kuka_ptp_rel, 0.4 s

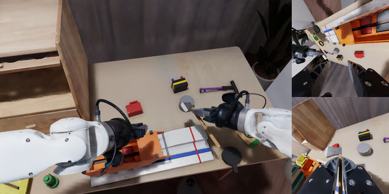R joints -17 -3 -14 -107 104 12 19, 430 -237 153, 58 65 -49, 37 -74 -56, 8. L joints -13 -41 26 -131 38 -1 -36, 373 -24 219, 43 -56 -71, 32 83 -46, 44. Camera 88 -12 817, 54 -8 -84, -14 -99 0

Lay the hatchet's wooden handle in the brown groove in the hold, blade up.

R: PTP_REL {A1 -0.02, A2 -1.99, A3 0.19, A4 -3.72, A5 3.59, A6 -1.64, A7 -1.40}
R: GRIP(0.0)
L: PTP_REL {A1 2.62, A2 -2.60, A3 -3.70, A4 -0.61, A5 -6.03, A6 12.97, A7 -3.81}
L: GRIP(45.1)
